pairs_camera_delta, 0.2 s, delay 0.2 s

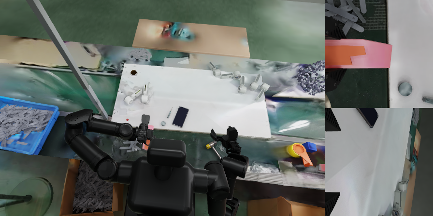R 384 131 1216, -11 -46 88, 99 -15 4, 108. L -97 212 1234, 0 36 93, 99 10 -4, 49. Camera 1251, 1 -47 -88

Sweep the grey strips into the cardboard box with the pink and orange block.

L: position x=+1 y=+40 z=+31 rotation rx=-1.1 ry=-1.4 rz=-2.2 grip=-13
